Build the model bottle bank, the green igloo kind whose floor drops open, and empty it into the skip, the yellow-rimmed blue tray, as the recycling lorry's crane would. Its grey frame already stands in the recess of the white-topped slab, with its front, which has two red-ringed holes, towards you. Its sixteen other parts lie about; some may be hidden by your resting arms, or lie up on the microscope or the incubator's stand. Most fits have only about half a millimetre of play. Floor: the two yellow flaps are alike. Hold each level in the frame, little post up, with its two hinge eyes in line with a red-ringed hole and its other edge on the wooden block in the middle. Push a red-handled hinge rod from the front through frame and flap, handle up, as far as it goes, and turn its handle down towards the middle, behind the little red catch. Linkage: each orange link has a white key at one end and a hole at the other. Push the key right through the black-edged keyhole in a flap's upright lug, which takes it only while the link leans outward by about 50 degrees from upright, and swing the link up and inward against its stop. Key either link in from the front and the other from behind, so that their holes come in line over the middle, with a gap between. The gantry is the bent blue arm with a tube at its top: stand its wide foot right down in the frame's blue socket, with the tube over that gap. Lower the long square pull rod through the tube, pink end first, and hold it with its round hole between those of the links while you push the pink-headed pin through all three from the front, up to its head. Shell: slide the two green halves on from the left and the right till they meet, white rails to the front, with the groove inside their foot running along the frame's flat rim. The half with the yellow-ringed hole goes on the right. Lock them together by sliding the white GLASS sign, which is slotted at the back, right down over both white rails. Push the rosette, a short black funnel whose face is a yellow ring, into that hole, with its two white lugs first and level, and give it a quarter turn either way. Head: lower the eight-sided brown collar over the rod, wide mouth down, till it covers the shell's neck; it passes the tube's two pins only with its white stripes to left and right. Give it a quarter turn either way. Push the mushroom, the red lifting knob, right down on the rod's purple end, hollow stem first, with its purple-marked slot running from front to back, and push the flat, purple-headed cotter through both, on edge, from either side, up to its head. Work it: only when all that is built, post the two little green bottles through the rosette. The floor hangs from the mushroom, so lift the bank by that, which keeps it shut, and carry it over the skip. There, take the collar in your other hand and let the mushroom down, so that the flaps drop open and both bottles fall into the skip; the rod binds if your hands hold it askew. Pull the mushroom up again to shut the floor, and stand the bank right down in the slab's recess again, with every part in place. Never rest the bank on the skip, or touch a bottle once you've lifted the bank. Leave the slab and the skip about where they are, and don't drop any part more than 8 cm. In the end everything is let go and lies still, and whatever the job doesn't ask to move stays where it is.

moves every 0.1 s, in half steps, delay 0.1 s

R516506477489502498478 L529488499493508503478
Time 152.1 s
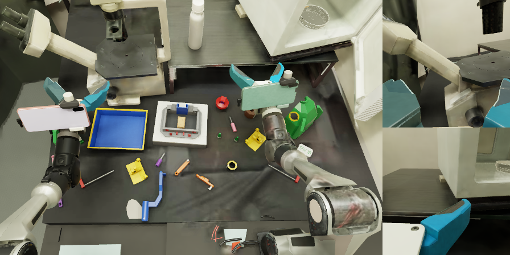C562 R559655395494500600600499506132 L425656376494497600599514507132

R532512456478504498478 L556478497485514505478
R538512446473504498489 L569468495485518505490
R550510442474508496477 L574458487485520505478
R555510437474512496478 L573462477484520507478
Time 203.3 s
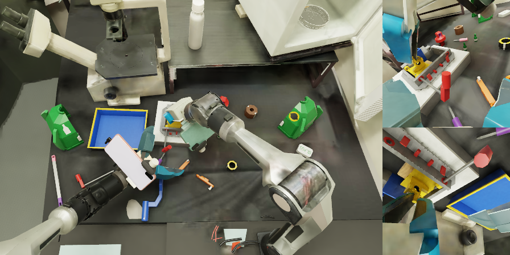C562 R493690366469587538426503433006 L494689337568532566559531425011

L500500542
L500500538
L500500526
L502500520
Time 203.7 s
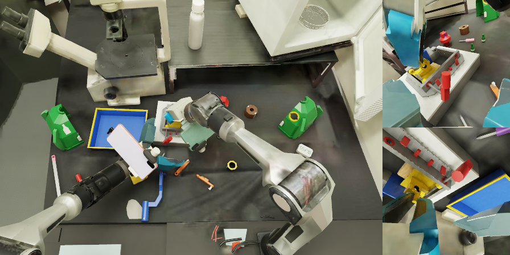C562 R493690366469587538426503432006 L495689344567532566559530425011

L501500517
L501500517
L501500517
L500500512
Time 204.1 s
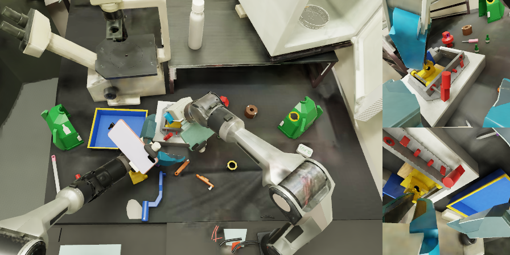C562 R493690366469587538426503432006 L495689347567532566559530425011

L500500512
L502500513
L501500510
L499500506
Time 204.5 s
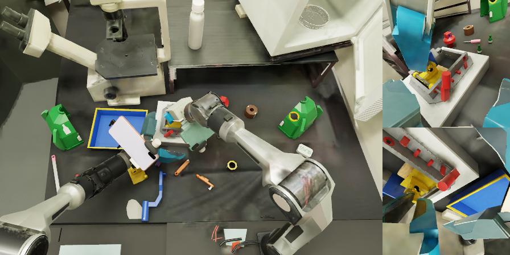C562 R493691366469587538426503432006 L495689349567532566559530425011

hold
hold
hold
hold
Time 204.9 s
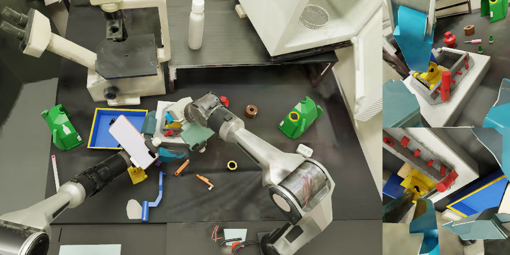C562 R493691366469587538426503432006 L495689350568532566559530425011

R500500500500500500514
R500500500500500500513
R500498500500500500508
hold
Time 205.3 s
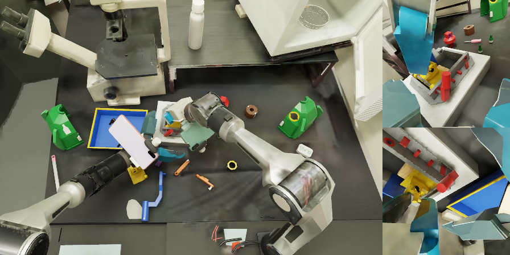C562 R493691366469587538426503432018 L495689350568532566559530425011

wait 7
R500490500
R501482498
R502472497
R503464495
R504458493 L501500503
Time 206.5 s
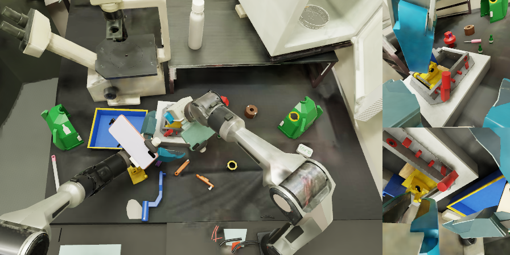C562 R494689365470588537426503433018 L495689350568532566559530425011

R504458493 L502500508
R503468495 L502500508
R502472497 L502500508
R502476497 L499500509
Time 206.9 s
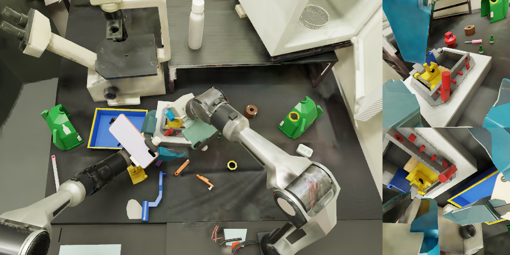C562 R495684365470588537426503433018 L495689351568532566559530425011

R502474497 L499500509
R502476497 L500500507
R501482498 L501500510
R500488500 L502500513
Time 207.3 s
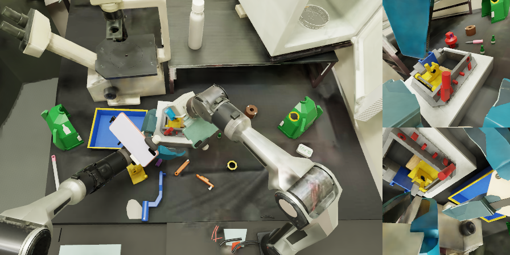C562 R495681364470588537426503433018 L495689352568532566559530425011

R500492500 L501500514
R497492501 L501500514
R497492501 L501500510
R497492501 L501500506
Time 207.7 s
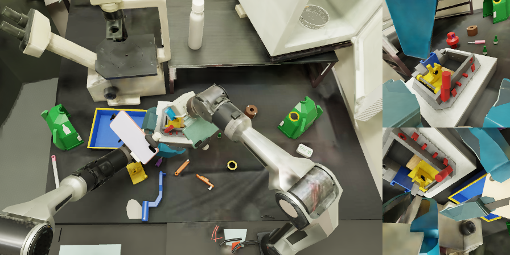C562 R495681364470588537426503433018 L495689354568532566559529425011

R500492500
R500492500 L500500504
R500494500 L500500504
R498494499 L500500504
R498494499 L500500504
R498494499 L500500504
R500494500 L500500504
R500494500 L498500503
R500494500 L497500505
R498494499 L497500505
R498494499 L498500503
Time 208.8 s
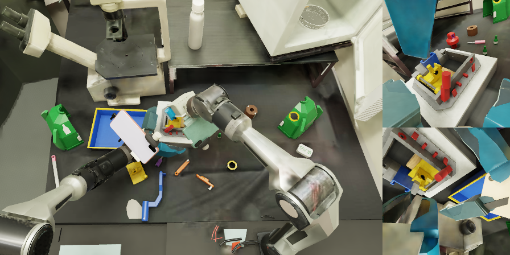C562 R495681364470588537426503433018 L495689354568532566559529425011

R498496499 L498500503
L498500503
L498500503
L498500503
L498500503
L498500503
L498500503
L500502500500500507509
L503502499501500514500
L503504499501500517500
L504506498500500519500
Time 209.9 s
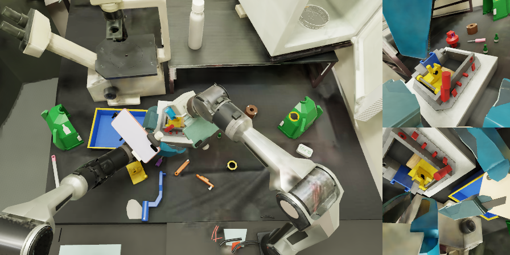C562 R495680364470588538426503433018 L496690354567535566557532425011

L500504496499500513500
L502502492500500507500
L506498487
L508496486
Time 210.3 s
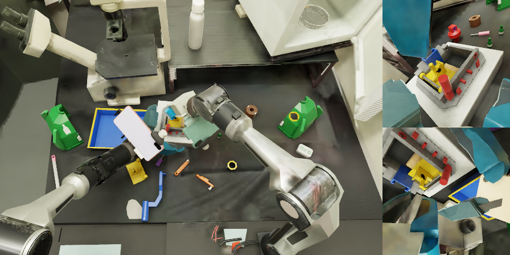C562 R495680364470588538426503433018 L495691356563539567557536426010

L508498486
L507498485
L507498485
L507498485
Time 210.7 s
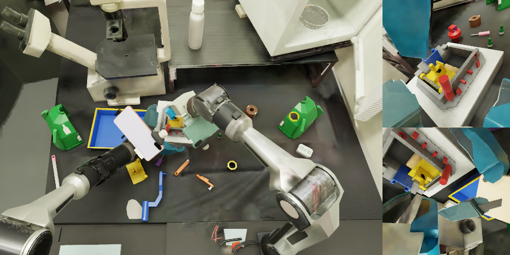C562 R495680364470588538426503433018 L495690356563539567557536426010

L507498485
L507498485
L507498485
L507498485
L508500486
L506504487
L504506490
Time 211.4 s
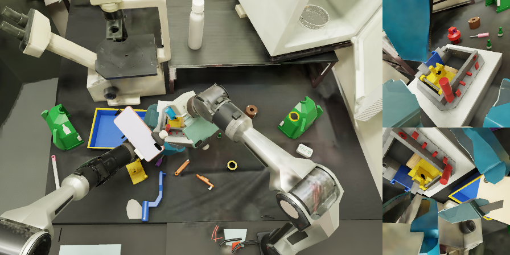C562 R495680364470588538426503433018 L495689355564538567556536426010

L502506492
L501504494
L501504494
L501504494
L501504494
L501504494
L501504494
L501506494
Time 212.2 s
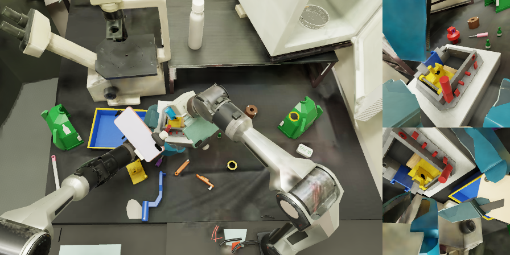C562 R495680364470588538426503433018 L495690355564539567556537426010

L502504497
L502502497
hold
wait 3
L503500499500502500514
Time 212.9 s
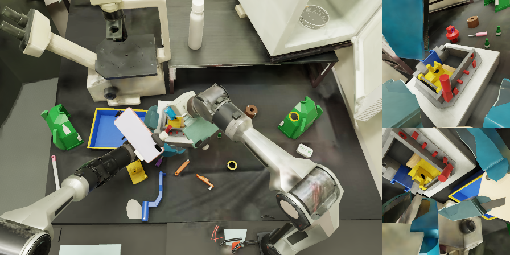C562 R495680364470588538426503433018 L495690354564539567556536425010

L503500499500502500508
hold
hold
hold
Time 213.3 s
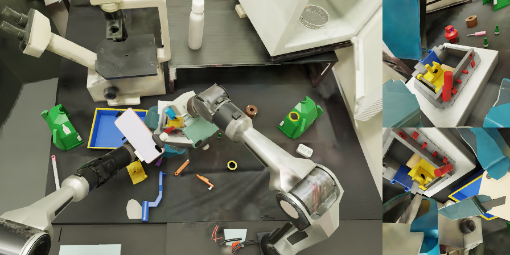C562 R495680364470588538426503433018 L496690354564539566555537425018

hold
hold
L498498499
L498498496
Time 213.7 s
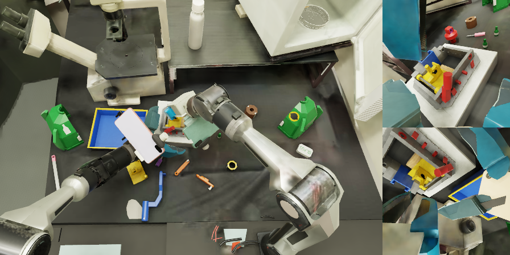C562 R495680364470588538426503433018 L496690354564539566555536425018

L497500493
L496500491
L498500492
L499500494
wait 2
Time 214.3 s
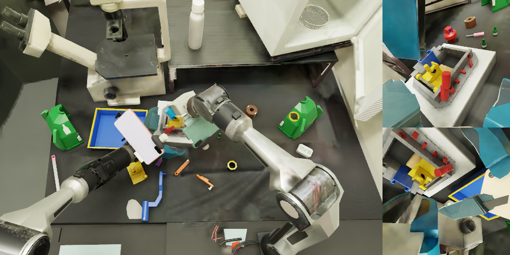C562 R495680364470588538426503433018 L496690353564539566555536425018

hold
hold
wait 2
L498494496
L494488494
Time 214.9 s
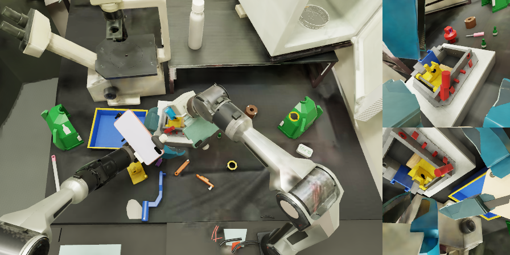C562 R495680364470588538426503433018 L496690353564539566555536425018

L491482492
L487480490
L480480490
L477480491
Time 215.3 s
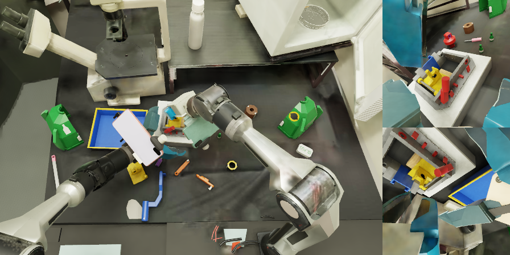C562 R495680364470588538426503433018 L496685350566537565554536424018

L480490497496496502500
L485498502
L486504508
L488502509
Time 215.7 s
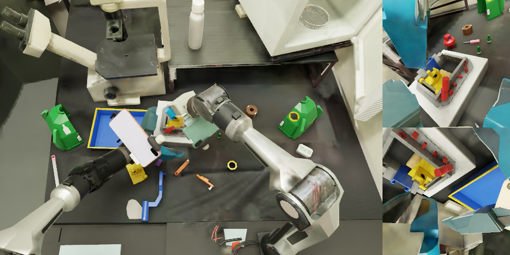C562 R495680364470588538426503433018 L495683349566538565554536424018

L488502509
L488502509
L487502510
L487502510
L488502509
L488502509
L488502509
L488502509
L488502509
L490514513501496506500
L494522517503496507500
